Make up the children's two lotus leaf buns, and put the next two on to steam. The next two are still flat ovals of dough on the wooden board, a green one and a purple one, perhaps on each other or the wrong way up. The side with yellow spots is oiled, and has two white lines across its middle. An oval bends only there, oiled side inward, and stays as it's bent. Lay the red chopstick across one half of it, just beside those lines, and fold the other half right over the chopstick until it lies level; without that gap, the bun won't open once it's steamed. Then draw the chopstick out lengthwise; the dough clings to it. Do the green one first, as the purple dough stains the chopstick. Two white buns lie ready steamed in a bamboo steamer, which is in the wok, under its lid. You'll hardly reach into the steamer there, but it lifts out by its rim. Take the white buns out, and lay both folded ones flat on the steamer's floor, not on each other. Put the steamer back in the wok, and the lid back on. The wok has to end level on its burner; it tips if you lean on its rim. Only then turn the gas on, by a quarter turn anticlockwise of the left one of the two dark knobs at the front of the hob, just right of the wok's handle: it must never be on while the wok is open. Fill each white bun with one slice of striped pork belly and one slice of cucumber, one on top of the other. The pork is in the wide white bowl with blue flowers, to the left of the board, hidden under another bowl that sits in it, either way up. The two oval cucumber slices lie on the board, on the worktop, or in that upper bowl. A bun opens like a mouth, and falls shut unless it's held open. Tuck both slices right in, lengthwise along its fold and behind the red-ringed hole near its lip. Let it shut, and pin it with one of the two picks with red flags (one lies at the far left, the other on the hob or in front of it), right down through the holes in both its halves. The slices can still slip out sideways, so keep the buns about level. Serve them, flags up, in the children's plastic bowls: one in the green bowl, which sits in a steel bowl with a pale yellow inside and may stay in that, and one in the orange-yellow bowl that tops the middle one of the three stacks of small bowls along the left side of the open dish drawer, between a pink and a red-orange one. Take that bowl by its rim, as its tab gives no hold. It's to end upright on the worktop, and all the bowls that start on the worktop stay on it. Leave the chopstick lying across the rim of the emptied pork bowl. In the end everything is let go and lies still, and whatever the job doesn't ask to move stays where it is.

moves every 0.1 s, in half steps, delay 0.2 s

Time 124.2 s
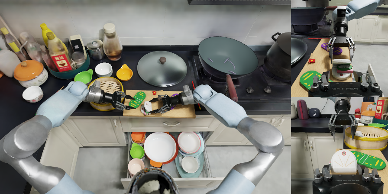C555 R506713381406534494494501600066e616657308 L490703381588547504504501400059e405630296

hold
L515520485498496504507
L529540467499490510507
L536546455497492512506
L539542459497494510500
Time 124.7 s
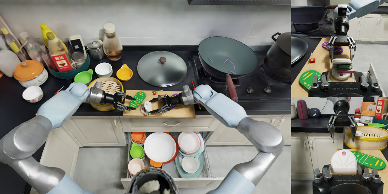C555 R506713381406534494494501600066e616657308 L494708378586551508509501400064e407628294

L543542466497494510500
L542532476497498506500
L537520489
L520510498
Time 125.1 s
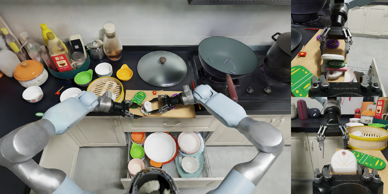C555 R506713381406534494494501600066e616657308 L501715373582556510512501401065e410624293

L508506497
L506504495500500500460
L506504495500500500460
L507504489498502500460
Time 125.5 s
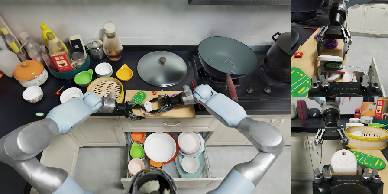C555 R506713381406535494494501600066e616657308 L502715375582556512513502401056e411623294

L510506481496504500462
L509506485496504500471
R496500498 L509506487498504500473
R496500498 L509506489498502498475
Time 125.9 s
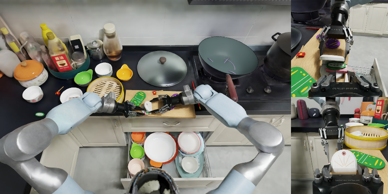C555 R506713381406535495495501600066e616657308 L502715375582556512514502401025e411623293

R496500498 L509506489498502498477
R496500496 L509506491498502500478
R496500496 L509506491498502500480
R496500496 L507506491498502500481
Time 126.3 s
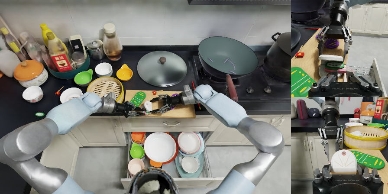C555 R506713381406535495495501600066e616657308 L502715374582556512513502401020e411623293

R496500496 L507506491498502500481
R496500496 L507506491
R496500496 L507494493
R496500496 L507484493
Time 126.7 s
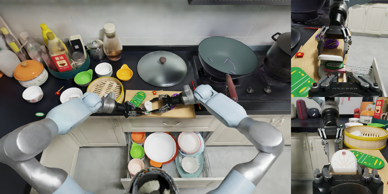C555 R506713381406535495495501600066e616657308 L502715374582556512513501401017e411623293

R496500496 L510480501500504498485
R496500496 L509482509
L506492520500504500500
L508498521498506500500
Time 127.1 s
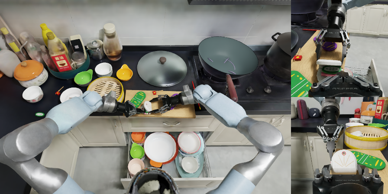C555 R506713381406535494494501600066e616657308 L504712374583555510511501401000e412623294

L508502527500506500500
L508502527500506500500
L508500521500508500500
L508500519500506500500
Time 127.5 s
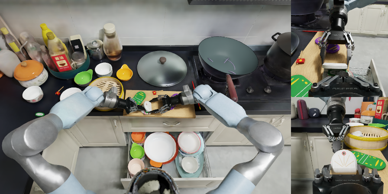C555 R505713381406535494494501600066e616657308 L505712378583556506507501400000e415625298

L505502516
L505500512
L503500506500502498540
L502500502500500498540
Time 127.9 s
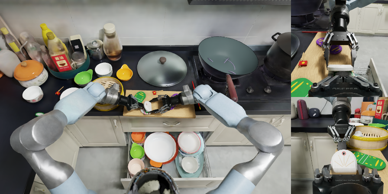C555 R505713381406535494494501600066e616657308 L506713381583556504504501400000e416627302

L502498500500500500540
L502498500500500500534
L502498498500502500522
L502498498500502500512
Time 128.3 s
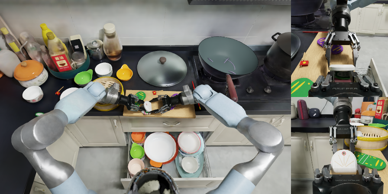C555 R505713381406534494494501600066e616657308 L506713382583556504504501400048e417627302

hold
hold
hold
hold
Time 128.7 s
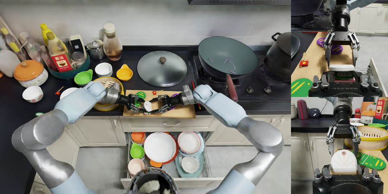C555 R505713381406534494494501600066e616657308 L506713382583556503503501400058e416627302

L474486498500500498500
L453476496
L444474505
L466486503
L454476502501498488500
L434462498500498478500
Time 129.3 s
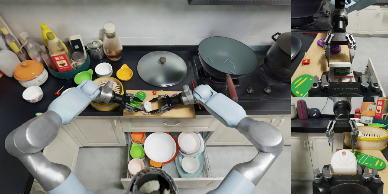C555 R505713381406534494494501600066e616657308 L499708381583555503503501400058e411628299

L446476507501496484500
L482496506
hold
hold
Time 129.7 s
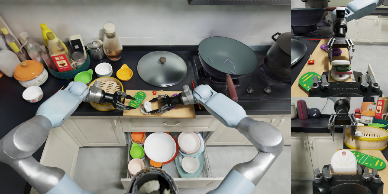C555 R505713381406534494494501600066e616657308 L491703381588546504503501400058e406630297

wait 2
L518524496499500508508
L538546493497500514508
L543550486497500514506
L541544488499500510500
L543542490499500510500
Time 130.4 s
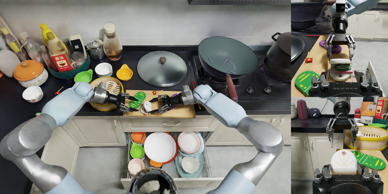C555 R505713381406534494494501600066e616657308 L497709380585552504504501400065e410629298

L542532494499502506500
L538518497
L518508502
L506502499
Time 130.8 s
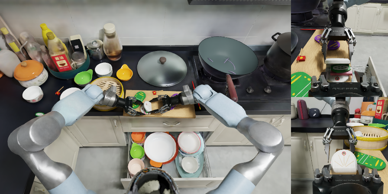C555 R505713381406534494494501600066e616657308 L505716379583556503503500400065e415627301

L500500500500498500460
L500500502500498500460
L498500500500500500460
L498498500500500500460
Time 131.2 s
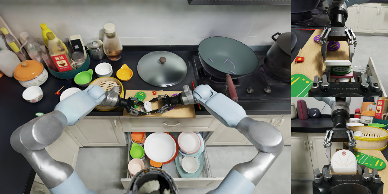C555 R505713381406534494494501600066e616657308 L506716379583556503504500400055e416628302

L498498500500500500460
L498500502500500500460
L499498506
L497498510
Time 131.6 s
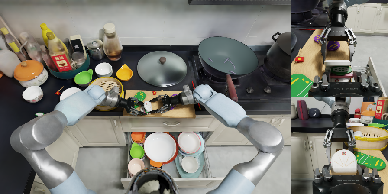C555 R505713381406534494494501600066e616657308 L506716379583556503503500400055e416628302

L499498512
L499498512
L499498508500500500514
L498500504502500500510
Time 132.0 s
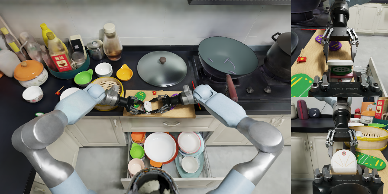C555 R505713381406534494494501600066e616657308 L505716381583556503503500400055e416628303

L500500500500500500508
hold
hold
hold
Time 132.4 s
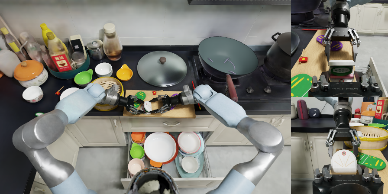C555 R505713381406534494494501600066e616657308 L505716381583556503503500400063e415628303

hold
L474486498
L452476498
L444472505502498500500
L468484503
L460468501501498494500
L440448497501500490500
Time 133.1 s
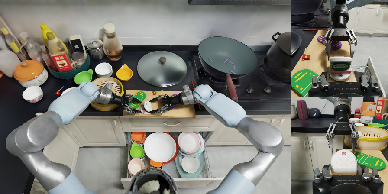C555 R505713381406534494494501600066e616657308 L497712381583555503503500400063e411628299

L452462506503498492500
L485486507
hold
hold
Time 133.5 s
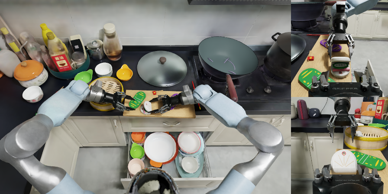C555 R505713381406534494494501600066e616657308 L490705381586551503503501400063e407629297

R500502498501500490490 L514506527500496502479
R498502498500500478490 L529510552499492506479
R496502498502498472490 L537512561499490506485
R496502498502498474490 L536510565501490506495
